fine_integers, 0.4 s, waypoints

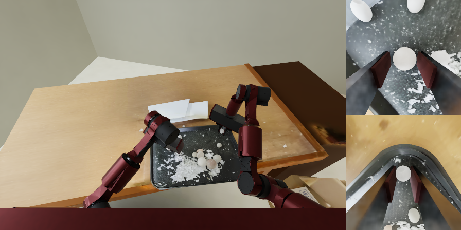R 576 -248 26, 9 0 -100, -55 -83 -5, 21. L 480 24 32, 19 -15 -97, -49 -87 3, 42. Base. Head 0 50. Camera 96 -1 718, 65 0 -76, 0 -100 0
57633,-24763,2586,-29807,9055,-1347,2122,48043,2364,3183,29303,-7615,3464,4248,0,0,0,0,8689

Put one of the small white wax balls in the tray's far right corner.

57633,-24763,2586,-29765,9161,-1340,3622,47992,2440,3135,29330,-7540,3414,2912,-1,0,-1,0,8645
